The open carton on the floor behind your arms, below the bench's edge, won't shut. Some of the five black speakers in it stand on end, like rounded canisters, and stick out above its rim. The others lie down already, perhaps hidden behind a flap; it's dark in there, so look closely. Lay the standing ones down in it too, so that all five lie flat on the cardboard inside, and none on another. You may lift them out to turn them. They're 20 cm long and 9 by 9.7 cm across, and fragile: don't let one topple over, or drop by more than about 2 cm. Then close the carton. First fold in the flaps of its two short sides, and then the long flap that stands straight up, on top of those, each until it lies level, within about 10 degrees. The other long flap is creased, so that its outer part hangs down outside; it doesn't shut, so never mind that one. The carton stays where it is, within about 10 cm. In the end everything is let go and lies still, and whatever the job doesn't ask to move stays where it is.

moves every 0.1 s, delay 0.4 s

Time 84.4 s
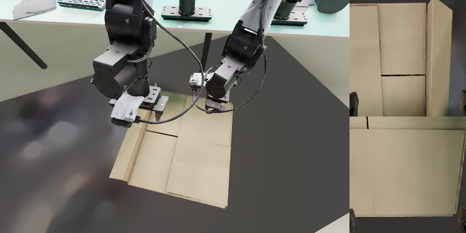C561 R532625333481598504520500598097 L475604305494596472402500522098

R506488502
R505491502
R504493502
R504494502
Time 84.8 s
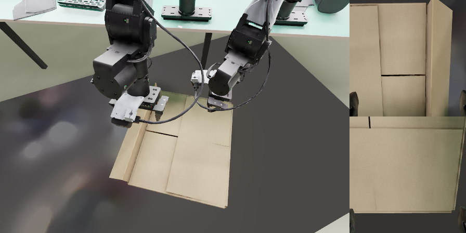C561 R533622333481598504520500598097 L475604305494596472402500522098

R503494502
R503494501
R502495500
R502496500
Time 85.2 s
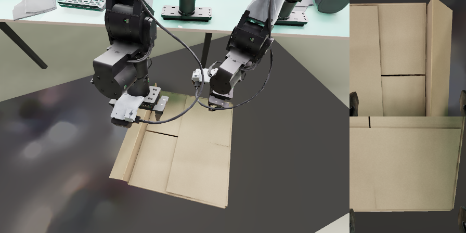C561 R534621333481598504520500598097 L475604305494596472402500522098

hold
hold
hold
hold
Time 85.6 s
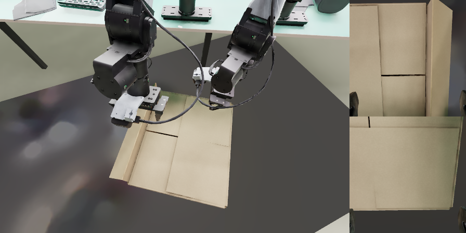C561 R534619333481598504521500598097 L475604305494596472402500522098

hold
hold
hold
hold
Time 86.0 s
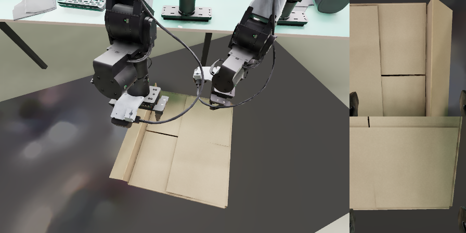C561 R534619334481598505521499598097 L475604305494596472402500522098

hold
hold
hold
hold
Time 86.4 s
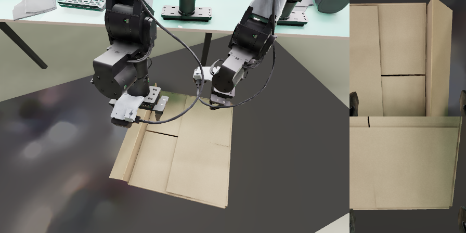C561 R534619334481598505521499598097 L475604305494596472402500522098

hold
hold
hold
hold
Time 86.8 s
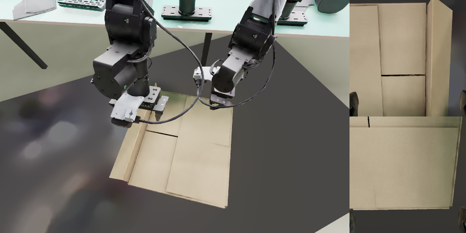C561 R534619334481598505521499598097 L475604305494596472402500522098

done
